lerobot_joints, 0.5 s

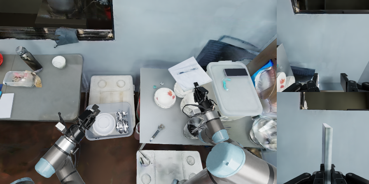R joints 59 -71 130 -239 -47 90, 621 -404 346, 98 21 0, 0 0 100, 13. L joints 36 -92 142 -230 -73 90, 461 131 404, 80 -60 0, 0 1 100, 48. Camera 173 8 1143, 45 -9 -89, -5 -100 8
{"right_j1.pos": 59.0, "right_j2.pos": -71.3, "right_j3.pos": 130.1, "right_j4.pos": -238.6, "right_j5.pos": -46.9, "right_j6.pos": 89.9, "right_grip.pos": 15, "left_j1.pos": 36.1, "left_j2.pos": -92.2, "left_j3.pos": 142.4, "left_j4.pos": -229.9, "left_j5.pos": -73.0, "left_j6.pos": 89.7, "left_grip.pos": 55}

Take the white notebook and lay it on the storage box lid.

{"right_j1.pos": 33.5, "right_j2.pos": -67.5, "right_j3.pos": 131.7, "right_j4.pos": -243.9, "right_j5.pos": -35.1, "right_j6.pos": 89.8, "right_grip.pos": 0, "left_j1.pos": 36.1, "left_j2.pos": -92.2, "left_j3.pos": 142.4, "left_j4.pos": -229.9, "left_j5.pos": -73.0, "left_j6.pos": 89.7, "left_grip.pos": 55}
